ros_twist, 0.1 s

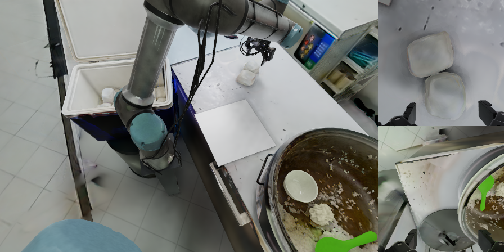R 378 -370 684, 48 -2 -88, 1 100 -2, 88. L 577 654 338, 0 0 -100, -48 87 0, 87. Camera 62 2 1009, 12 47 -88, 97 -24 0

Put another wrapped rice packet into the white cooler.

right_twist: {linear: {x: 0.000, y: 0.000, z: 0.000}, angular: {x: 0.00, y: 0.00, z: 0.00}}
right_gripper: {position: 0.088}
left_twist: {linear: {x: 0.000, y: 0.000, z: 0.000}, angular: {x: 0.00, y: 0.00, z: 0.00}}
left_gripper: {position: 0.087}
